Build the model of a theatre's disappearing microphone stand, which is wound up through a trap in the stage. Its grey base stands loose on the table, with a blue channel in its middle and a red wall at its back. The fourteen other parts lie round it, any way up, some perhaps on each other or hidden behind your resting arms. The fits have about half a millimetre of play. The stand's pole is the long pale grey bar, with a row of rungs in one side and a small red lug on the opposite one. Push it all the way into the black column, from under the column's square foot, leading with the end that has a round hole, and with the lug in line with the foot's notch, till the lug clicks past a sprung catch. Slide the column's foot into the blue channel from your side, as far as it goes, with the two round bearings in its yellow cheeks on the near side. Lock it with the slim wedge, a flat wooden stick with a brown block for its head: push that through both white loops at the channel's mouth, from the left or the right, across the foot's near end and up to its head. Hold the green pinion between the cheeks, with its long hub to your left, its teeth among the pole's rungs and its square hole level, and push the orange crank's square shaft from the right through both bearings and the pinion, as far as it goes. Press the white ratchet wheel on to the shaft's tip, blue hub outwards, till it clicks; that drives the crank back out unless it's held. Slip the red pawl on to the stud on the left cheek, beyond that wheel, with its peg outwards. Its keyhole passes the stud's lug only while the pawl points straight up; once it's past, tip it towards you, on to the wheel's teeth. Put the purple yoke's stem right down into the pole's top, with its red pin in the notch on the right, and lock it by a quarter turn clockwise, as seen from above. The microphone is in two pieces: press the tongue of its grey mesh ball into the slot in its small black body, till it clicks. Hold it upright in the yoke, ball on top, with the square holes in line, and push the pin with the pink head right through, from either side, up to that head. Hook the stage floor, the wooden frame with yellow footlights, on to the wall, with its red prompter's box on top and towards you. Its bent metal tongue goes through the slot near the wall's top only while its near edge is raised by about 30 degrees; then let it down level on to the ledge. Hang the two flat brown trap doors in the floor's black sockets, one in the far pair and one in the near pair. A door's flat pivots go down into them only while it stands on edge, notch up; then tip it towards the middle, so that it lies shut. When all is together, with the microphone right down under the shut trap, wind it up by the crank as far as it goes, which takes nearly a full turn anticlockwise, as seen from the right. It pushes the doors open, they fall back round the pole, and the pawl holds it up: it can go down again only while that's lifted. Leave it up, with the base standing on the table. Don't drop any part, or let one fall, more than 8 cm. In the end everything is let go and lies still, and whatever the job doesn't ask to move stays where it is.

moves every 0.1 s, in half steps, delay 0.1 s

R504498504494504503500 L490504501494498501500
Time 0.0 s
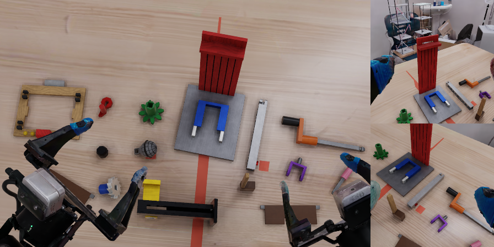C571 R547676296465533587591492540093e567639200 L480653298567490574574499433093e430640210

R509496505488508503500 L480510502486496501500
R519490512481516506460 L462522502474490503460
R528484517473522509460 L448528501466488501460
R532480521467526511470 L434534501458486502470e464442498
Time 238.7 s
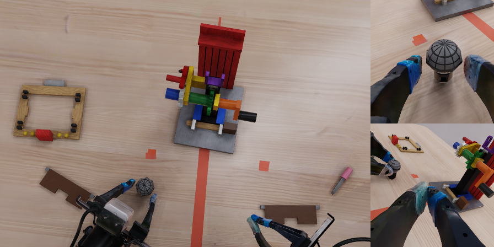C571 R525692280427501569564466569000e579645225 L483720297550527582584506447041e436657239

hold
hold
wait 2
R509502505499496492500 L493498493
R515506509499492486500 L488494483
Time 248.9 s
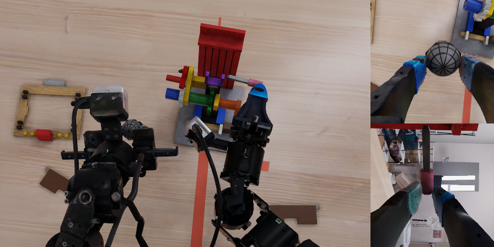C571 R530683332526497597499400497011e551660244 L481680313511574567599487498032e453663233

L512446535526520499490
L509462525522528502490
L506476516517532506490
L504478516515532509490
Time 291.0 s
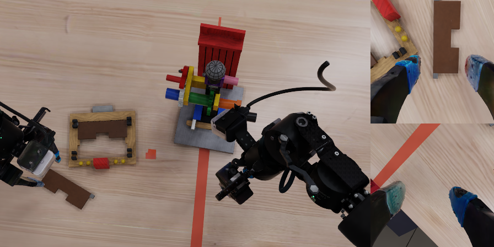C571 R521706297473596492575526561044e569648257 L440715301544586476449501414043e427637273

hold
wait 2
L507520493
L515534488500500502500
L516538484
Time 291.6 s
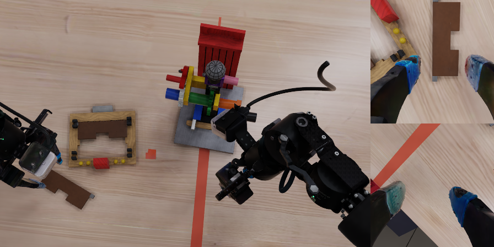C571 R521706297473596492575526561044e569648257 L441719300543587475449500414043e428638274

L513530491
L509524493
L510520497e511518491
L508516497e509518491
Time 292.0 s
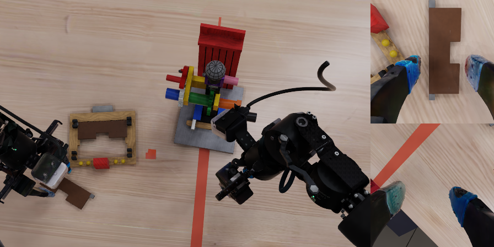C571 R521706297473596492575526561044e569648257 L442724298541587474448499415043e431642273

L512514499
L510512497
L508514495
L506514497
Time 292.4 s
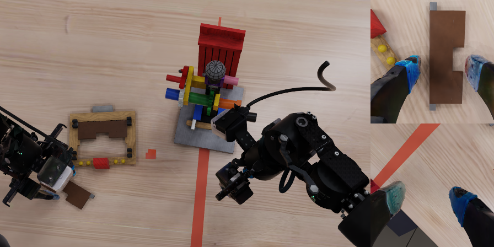C571 R521706297473596492575526561044e569648257 L445726297543586475449501414043e433644273

L504508500502500502460
L502504500502500502460e495500494
L500504500502502502471
L500504500502500502478
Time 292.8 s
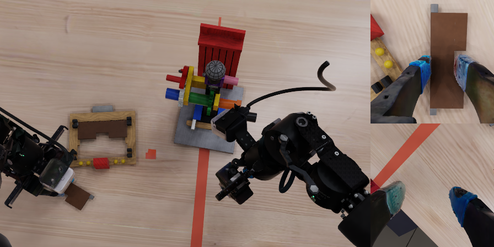C571 R521706297473596492575526561044e569648257 L445727297543587475449500414023e434645273

L500504500502500502478
L500506500502500502478
L500506500
L500504500
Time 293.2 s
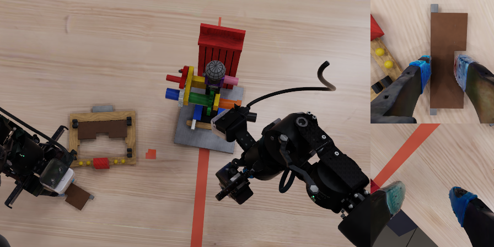C571 R521706297473596492575526561044e569648257 L445727297543587475449500414023e433645273

L500504500
L500506500
L500504500
L502504500
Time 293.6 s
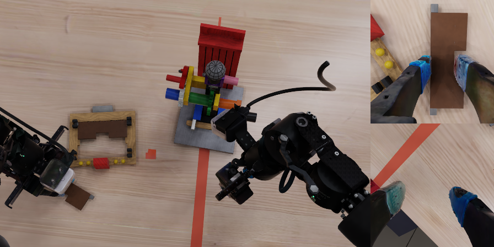C571 R521706297473596492575526561044e569648257 L445727297543587475449501414023e433645272

L500504500
L500504500
R503492512504502504500 L500494500
R507482525511502507500 L500484500
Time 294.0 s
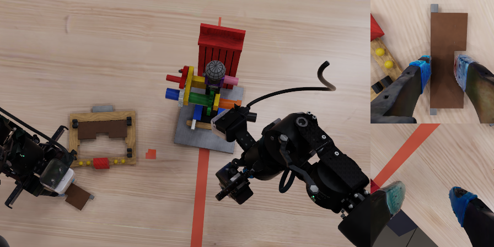C571 R521706297473596493575526561044e570648257 L445727297542587475449501414023e431644271

R513462553524504516500 L516466498504500498490
R519448572534506521500 L526452497508498495490
R524440580538508522500 L561452492515498492490
R522438576536508522500 L585458487521496490490
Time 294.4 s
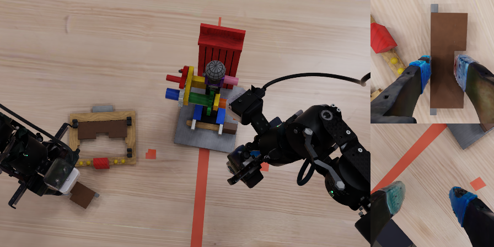C571 R523699307462592509574524562044e573646256 L450721297544588480451505413023e426641267

R518454558528506517500 L607466481519494488490
R514468541519504512500 L612474478515492490490
R506484521511500507500 L619478482513486491490
R505494510 L621478488511482489490
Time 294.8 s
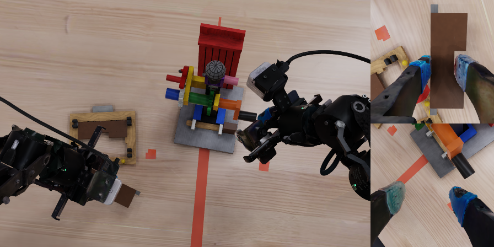C571 R526690317453584526574521564044e576644254 L472715295549587498460521411022e422641261

R502498504 L627484483503480488490
R502498504 L625488481497478490490e541542508
R502498504 L622498477487478495490e554542521
R502496504 L620508472482480500490
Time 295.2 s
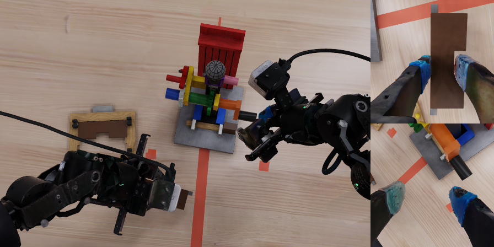C571 R526690317452584526573521565044e576644254 L496714291552585505477519405022e430649260

R502498504 L610520473478482500490
L596532472472486503490
L562542482476492504490e566516532
L539542492486496503490e547504531
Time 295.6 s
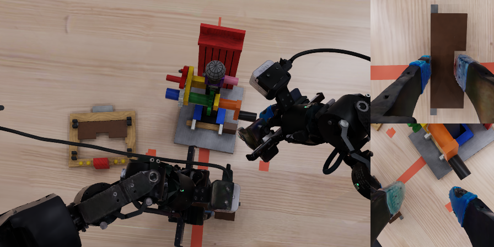C571 R526690318452584527574521564044e576643254 L516720285552586495487502401022e443657263

L511534505
L502522504
L502508502
hold
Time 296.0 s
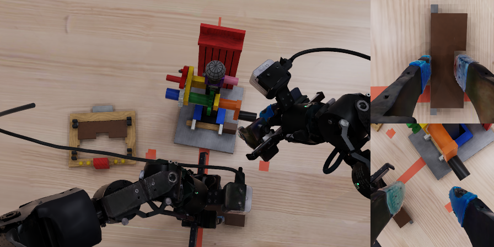C571 R526690318452584527574521564044e576643254 L516725285549587494488499401022e448657265

L502498504
L502498504
hold
hold
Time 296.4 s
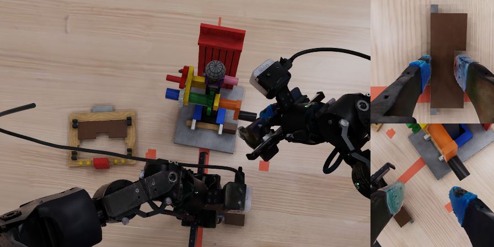C571 R526690318452584527574521564044e576643254 L517725286549587494488500401022e449657266

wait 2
L500504500498500500490
L500508502
L498510502496500500490
L498510500
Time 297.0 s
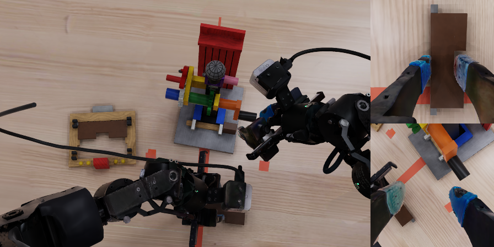C571 R526690318452584527574521564044e576643254 L517726286550587493488499401022e450657266

L498512500
L500512500496502498490
L500500500500500500490
L500500500500500500490
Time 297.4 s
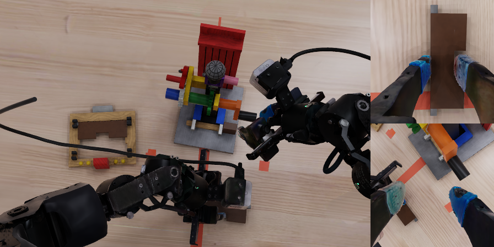C571 R526690318452584527574521564044e576643254 L518727288551586492488498401023e451657267

L502500496
L498502498
hold
L498502496
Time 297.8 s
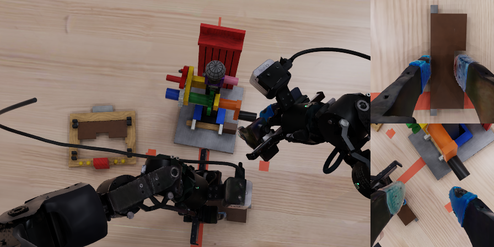C571 R526690318452584527574521564044e576643254 L518727287551586492488498401023e451657267

L498502496498500500514
L498502496498500500511
L498500498500500500508
hold
hold
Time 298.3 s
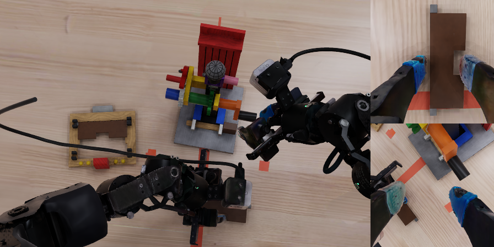C571 R526690318452584527574521564044e576643254 L518727287551585492488498401033e450657267

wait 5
L494492501
L490482503
L472464503
L458448500500496498500
R499508490499494494500 L431440497501492494500
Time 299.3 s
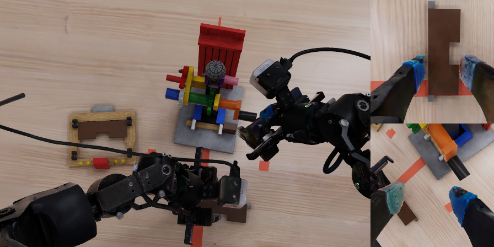C571 R526690318452584527574521564044e576643254 L513720287552585493489498401033e442654265

R500516480499488488500 L416434488501490492500e398448482
R496530458496472478511 L402436486501486492500e393430475
R494542436495460468511 L400436482501488492500
R493550428494454464506 L402438488501486492500
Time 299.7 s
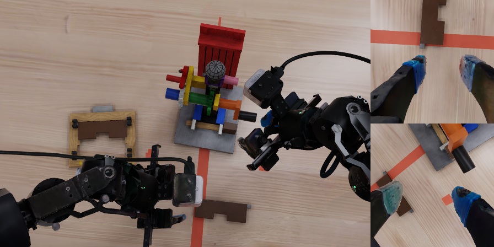C571 R527695312462590520565511575054e576644255 L495707285558582498497500400033e425643260

R490552425494452464500 L404442488501484492500
R488552423492452463500 L429458491501488494500
R488552421492452463500 L449472493502492498500
R488550425492452465500 L479484496
